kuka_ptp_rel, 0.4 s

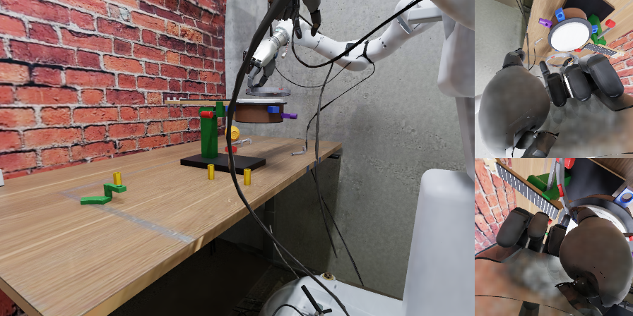R joints -1 -51 -46 -110 -32 49 43, 498 -30 276, 46 -6 -88, -31 -95 -10, 3, tips -57 -156 223, -56 -166 222, -30 -140 134, -6 -137 139, 10 -146 127. L joints 80 53 -51 -156 -17 2 -56, 270 114 401, -9 -35 -93, 91 -41 7, 33, tips -60 149 218, -59 192 219, -28 153 120, -7 157 116, 12 161 110. Camera 28 820 242, 52 -83 -22, -85 -53 0

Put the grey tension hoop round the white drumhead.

R: PTP_REL {A1 3.35, A2 7.19, A3 -3.93, A4 -1.41, A5 0.58, A6 -6.89, A7 7.48}
R: GRIP(0.0)
L: PTP_REL {A1 1.45, A2 0.95, A3 -1.04, A4 0.23, A5 -0.49, A6 -0.37, A7 1.10}
L: GRIP(35.0)
